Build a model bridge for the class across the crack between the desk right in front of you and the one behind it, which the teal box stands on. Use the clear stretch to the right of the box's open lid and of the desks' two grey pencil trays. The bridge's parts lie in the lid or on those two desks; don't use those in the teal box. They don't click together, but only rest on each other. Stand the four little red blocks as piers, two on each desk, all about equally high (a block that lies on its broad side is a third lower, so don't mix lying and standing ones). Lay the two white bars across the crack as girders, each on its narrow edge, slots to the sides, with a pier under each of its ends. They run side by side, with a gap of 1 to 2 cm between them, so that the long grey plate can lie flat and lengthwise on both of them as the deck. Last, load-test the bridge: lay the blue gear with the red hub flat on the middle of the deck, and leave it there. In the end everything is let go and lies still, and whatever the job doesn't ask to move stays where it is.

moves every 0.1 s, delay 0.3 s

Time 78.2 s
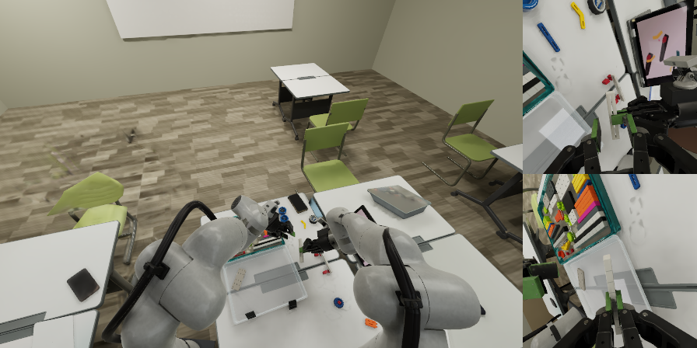C545 R552755369429570506570571495008e581624284 L541741382570572496571430495039e459630293

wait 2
R504503499501498497492 L498501499500501501520
R509505498501497493492 L495503497500501502520
R516509497501496488492 L487507492500501505518
R519510497501494485492 L480510488501502507509
R521513496502493483492 L475511484501502509500
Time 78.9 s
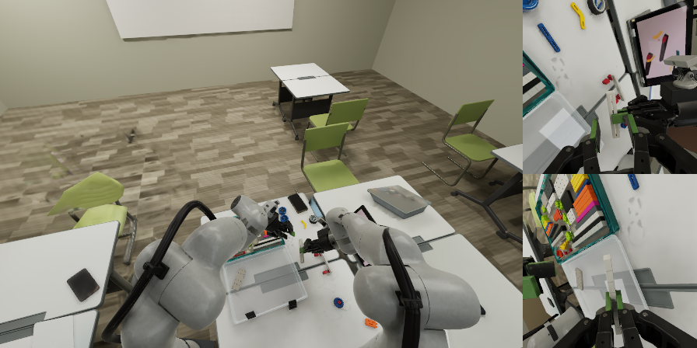C545 R554756369431572506572569497008e581624283 L541741382569572495572431494046e458630293

R522514496502493482492 L473513484501502510500
R523514495502494482492 L472514483502503510500
R524513495502493482492 L473513483502503510500
R523512496502493483492 L472513483502502510500
R521512496501494483492 L472513484502502510500
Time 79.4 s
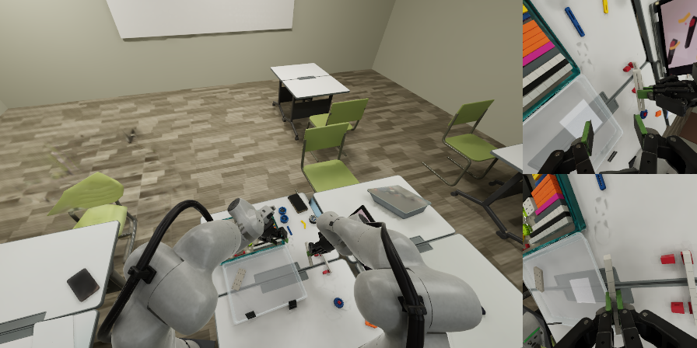C545 R566764367457590501590543509008e580624282 L528749374557582494581443489060e454627290

R518510497501495485492 L472514483501503510500
R516509498502496487492 L472514483501503510500
R514508498502496490492 L473513484502502510500
R513507498501497491492 L473513484502502510500
R511506499500497492492 L472513483502503510500
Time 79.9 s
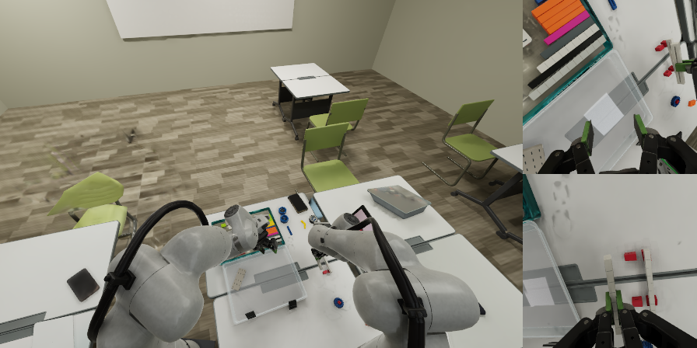C545 R576769365484599500597516521008e579624282 L513756366541591494589458483060e447625287

R510505500501497493492 L472513484502503510500
R507504499501498494492 L472513484502502510500
R507504499501499495492 L473514484502502510500
R504502500500499497492 L474513485502502509500
R502501500 L475512485502502509500
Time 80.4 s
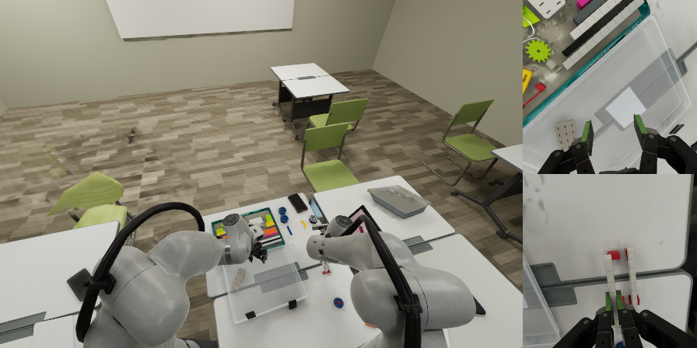C545 R581772365497600501596503526008e578624283 L499764358524597495594476477060e441623286

L477510487502502508500
L480509489502502507500
L490505495501501503500
L491504496501501503500
L490504495501501503500
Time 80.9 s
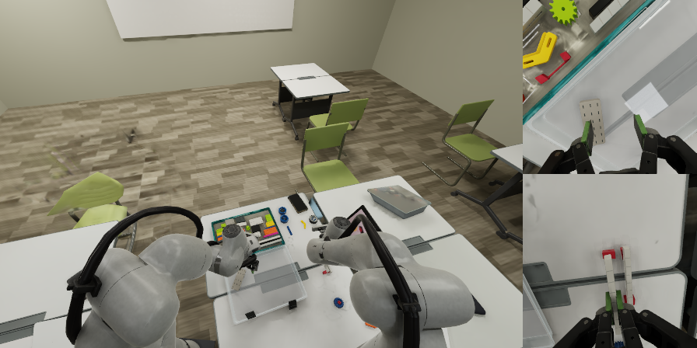C545 R582773364499600501596501527008e578624283 L486770351509600498596491472060e437622285

L491504495501500503500
L494502496501500502500
L494503496501501503500
L494503496
L495502497501500502500
